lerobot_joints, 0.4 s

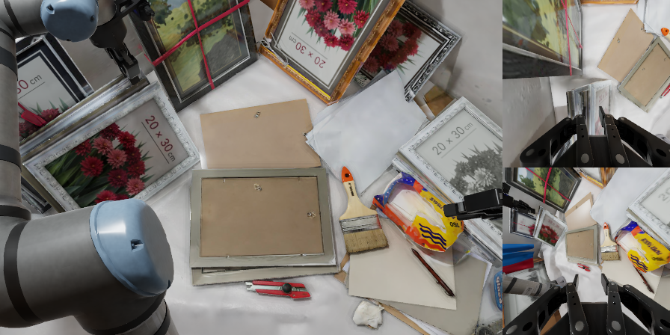R joints -90 -85 -105 -83 131 -10, 441 -262 310, -4 66 -75, 13 -74 -66, 50. L joints -69 -122 -56 -99 87 64, 690 414 252, -10 -11 -99, -67 -73 15, 30. Camera 210 77 972, 38 5 -93, 13 -99 0
{"right_j1.pos": -90.0, "right_j2.pos": -85.4, "right_j3.pos": -104.7, "right_j4.pos": -83.2, "right_j5.pos": 131.1, "right_j6.pos": -10.1, "right_grip.pos": 57, "left_j1.pos": -68.7, "left_j2.pos": -122.1, "left_j3.pos": -56.3, "left_j4.pos": -99.2, "left_j5.pos": 86.5, "left_j6.pos": 64.0, "left_grip.pos": 34}

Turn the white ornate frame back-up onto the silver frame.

{"right_j1.pos": -90.0, "right_j2.pos": -85.4, "right_j3.pos": -104.7, "right_j4.pos": -83.2, "right_j5.pos": 131.1, "right_j6.pos": -10.1, "right_grip.pos": 57, "left_j1.pos": -70.6, "left_j2.pos": -123.6, "left_j3.pos": -58.9, "left_j4.pos": -93.1, "left_j5.pos": 83.3, "left_j6.pos": 60.8, "left_grip.pos": 34}
